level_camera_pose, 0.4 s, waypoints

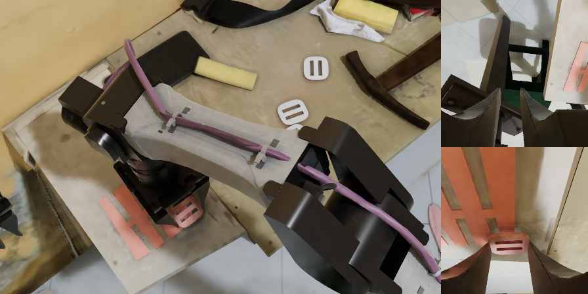R -115 689 217, 1 100 0, 80 -1 60, 41. L -330 602 165, -10 99 13, 79 0 61, 22. Camera 708, -8 91 41, 100 9 0
R471672304501600500580499560041 L418650291490599513579500561022

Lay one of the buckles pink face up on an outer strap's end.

R472673304501600500580499560035 L418650291490599513579500561021
